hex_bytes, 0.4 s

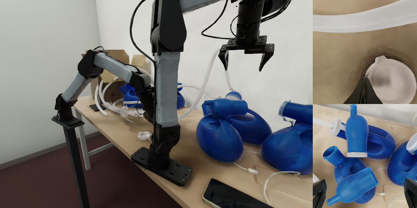R 298 25 502, 27 89 38, 83 -1 -56, 98. L 18 310 607, 35 91 24, 57 -1 -82, 2. Camera 333, 0 30 95, 100 0 0

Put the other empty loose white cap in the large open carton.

8008008008008008000008CB52954B980805717FFF
